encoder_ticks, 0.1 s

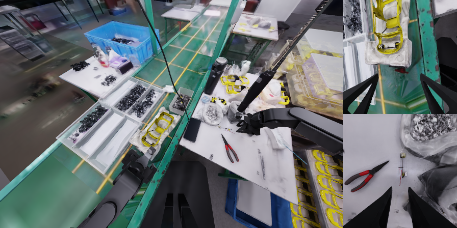R joints -18 61 42 -87 -38 47 43, 433 -358 71, 9 26 -96, 93 -36 -1, 35. L joints -33 -26 -31 131 -16 5 -69, 263 164 98, 48 2 -88, -53 -79 -31, 93. Torso joints 40. Base. Camera 220 25 599, 51 1 -86, 1 -100 -1
1841,2745,2529,1061,1612,2587,2537,35,1675,1751,1693,3533,1868,2110,1265,93,40,0,0,2048

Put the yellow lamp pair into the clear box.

1836,2738,2533,1080,1636,2608,2511,36,1675,1751,1693,3533,1868,2110,1265,94,40,0,0,2048
